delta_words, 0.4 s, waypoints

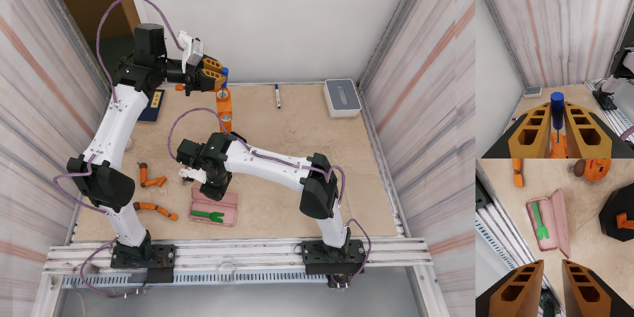R -65 780 333, -6 100 4, 34 -2 94, 24. L -42 498 527, 99 13 1, 0 8 -100, 15. Camera 939, 0 87 50, 100 0 0

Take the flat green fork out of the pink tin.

R left 53 down 45 near 18 tipnear 5 ccw 8 tipright 2 close 1 L left 9 up 30 near 2 tipaway 4 cw 1 tipright 5 close 15
